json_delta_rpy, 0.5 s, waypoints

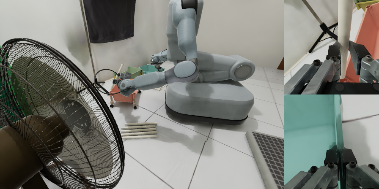R 140 -635 89, -20 -63 -75, -85 49 -18, 5. L 469 157 244, 62 -75 -26, -75 -45 -50, 15. Camera 76 1033 657, 16 -85 -50, -98 -19 0

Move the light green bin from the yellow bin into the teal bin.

{"right": {"position": {"x": -3.3, "y": 5.3, "z": 27.2}, "rotation": {"roll": 0.4, "pitch": 0.2, "yaw": 0.2}, "grip": 0.31}, "left": {"position": {"x": 5.5, "y": 5.7, "z": -14.3}, "rotation": {"roll": 0.0, "pitch": 0.1, "yaw": 0.2}, "grip": 0.00}}
